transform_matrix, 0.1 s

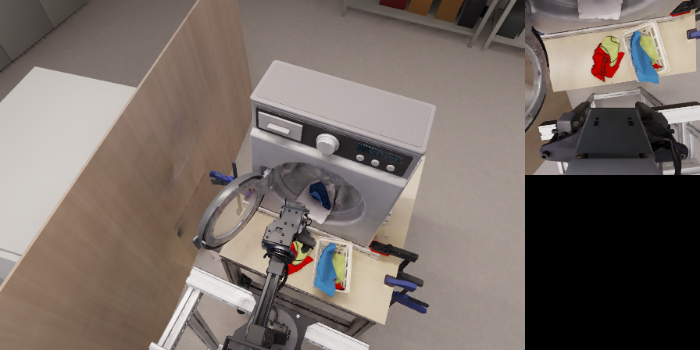R 170 21 289, 15 -2 -99, -16 -99 -1, 53. Camera -137 -43 1009, 51 22 -83, 39 -92 -1
matrix: 0.976 -0.157 0.150 0.170 -0.156 -0.988 -0.016 0.021 0.151 -0.007 -0.989 0.289; gripper: 0.053

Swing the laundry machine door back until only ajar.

matrix: 0.969 -0.175 0.173 0.162 -0.172 -0.984 -0.036 0.062 0.177 0.005 -0.984 0.323
